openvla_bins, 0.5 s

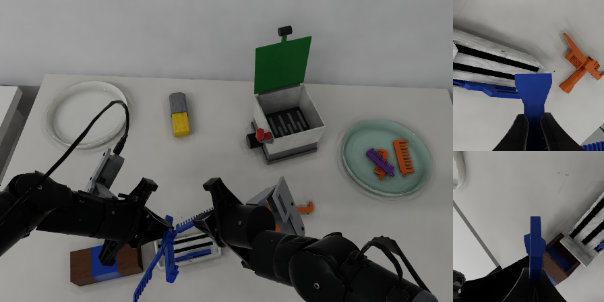R -37 110 561, -66 7 75, 40 87 27, 4. L -105 128 590, 64 29 72, 50 -86 -10, 12. Camera 688, 0 -51 -86

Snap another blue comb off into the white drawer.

138 129 130 124 125 144 0 129 128 128 128 128 128 0
